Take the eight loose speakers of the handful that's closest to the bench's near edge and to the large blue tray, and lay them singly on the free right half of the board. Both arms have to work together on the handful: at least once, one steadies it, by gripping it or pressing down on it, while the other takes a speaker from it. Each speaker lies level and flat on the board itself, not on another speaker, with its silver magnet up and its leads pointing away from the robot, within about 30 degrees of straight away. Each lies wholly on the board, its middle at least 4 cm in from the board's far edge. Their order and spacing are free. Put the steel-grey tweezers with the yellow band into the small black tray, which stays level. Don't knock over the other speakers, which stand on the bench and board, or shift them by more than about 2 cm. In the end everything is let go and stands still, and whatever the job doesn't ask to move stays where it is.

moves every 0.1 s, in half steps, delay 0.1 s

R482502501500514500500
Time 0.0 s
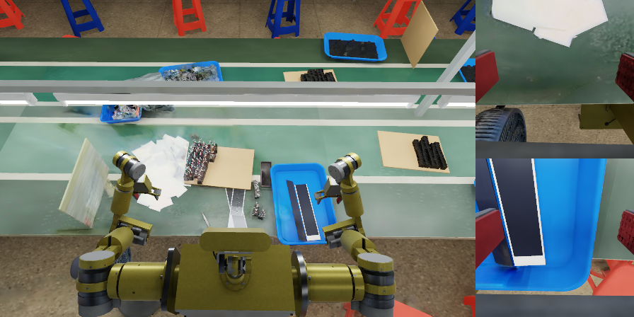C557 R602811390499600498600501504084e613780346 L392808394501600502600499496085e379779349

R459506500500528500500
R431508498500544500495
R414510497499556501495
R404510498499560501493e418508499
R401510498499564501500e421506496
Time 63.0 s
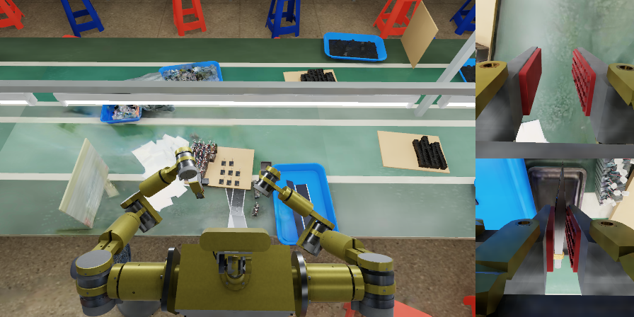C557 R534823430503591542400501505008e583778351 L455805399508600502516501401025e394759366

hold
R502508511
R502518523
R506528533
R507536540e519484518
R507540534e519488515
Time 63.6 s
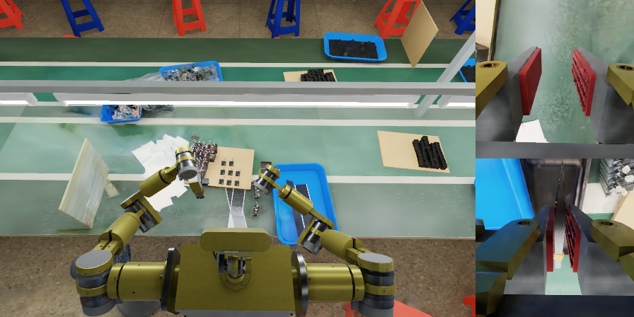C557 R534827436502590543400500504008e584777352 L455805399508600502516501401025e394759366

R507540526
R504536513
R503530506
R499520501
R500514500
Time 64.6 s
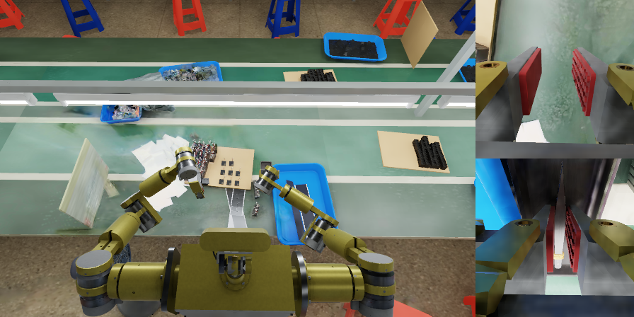C557 R535837440503591542400501505008e587776353 L455805399508600502516501401025e394759366

R500500500500500500510
R500500500500500500510
R500500500500500500508
hold
hold
hold
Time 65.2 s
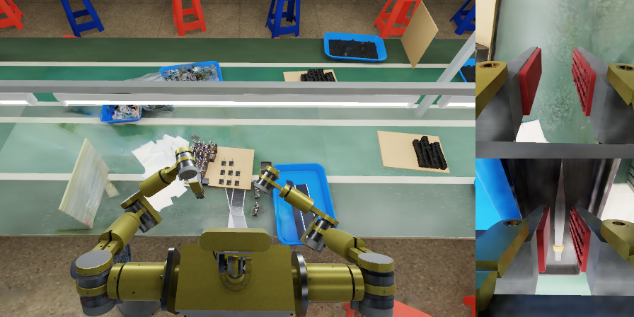C557 R535837440503591542400501505016e587776353 L455805399508600502516501401025e394759366

hold
R500484497
R500470494
R506456486
R515444478
R530440465
R542438454
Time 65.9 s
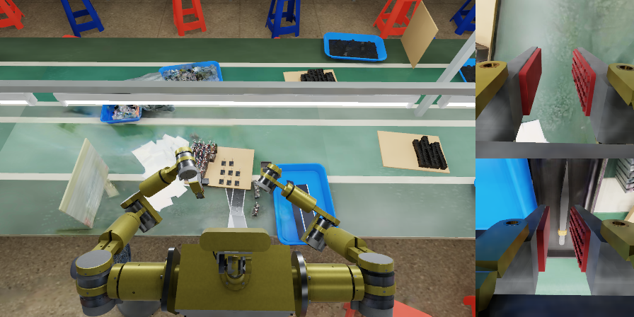C557 R537827436503590543400501505016e589775354 L455805399508600502516501401025e394759366

R546442450
R546442450
R539454459
R530464470
R516482485
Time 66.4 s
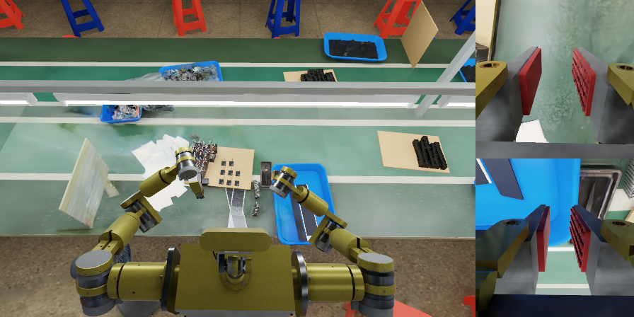C557 R548812424502590543400500505016e596777353 L455805399508600502516501401025e394759366

R503496497
hold
hold
hold
hold
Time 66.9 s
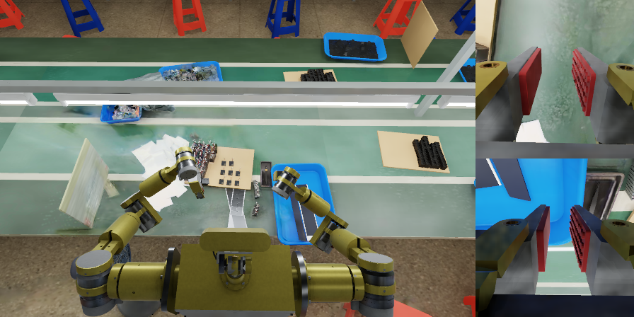C557 R550811423502590543400500505016e597777353 L455805399508600502516501401025e394759366

hold
hold
hold
hold
hold
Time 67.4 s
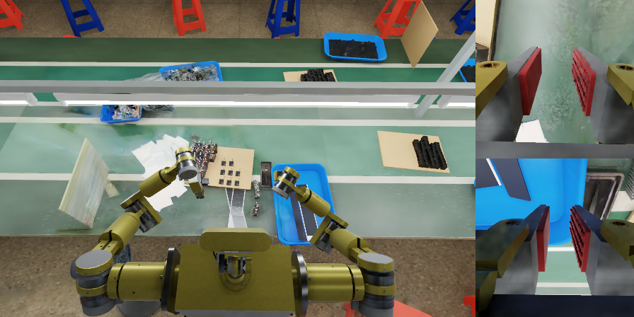C557 R550811423502590543400500505016e597777353 L455805399508600502516501401025e394759366

hold
hold
hold
hold
hold
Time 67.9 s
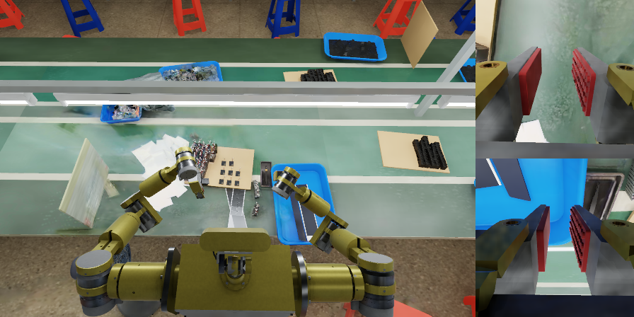C557 R550811423502590543400500505016e597777353 L455805399508600502516501401025e394759366

done
